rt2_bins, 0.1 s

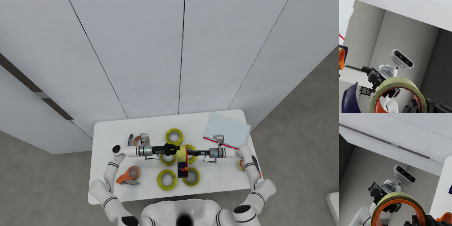R 339 -46 313, 10 99 -4, 36 -7 -93, 13. L 342 -5 383, -6 -100 5, 34 3 94, 12. Camera 59 47 1397, 45 -2 -90, -8 -100 -2

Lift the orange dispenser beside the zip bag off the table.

0 127 129 128 128 128 128 89 128 128 129 128 128 128 255
